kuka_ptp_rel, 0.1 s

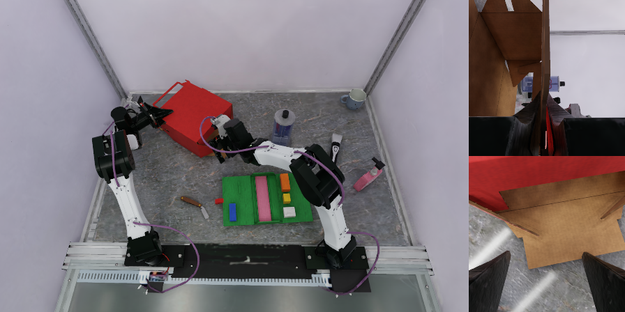R joints 43 122 82 2 0 0, 405 77 62, 57 54 -61, 69 -73 0, 85. L joints 18 137 82 56 66 -89, 539 301 125, 66 -75 -1, -1 -2 100, 2. Camera -153 -5 970, 50 4 -87, 2 -100 -4

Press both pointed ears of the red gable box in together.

R: PTP_REL {A1 -0.03, A2 0.20, A3 -0.02, A4 0.25, A5 -0.11, A6 0.00}
R: GRIP(86.0)
L: GRIP(0.0)
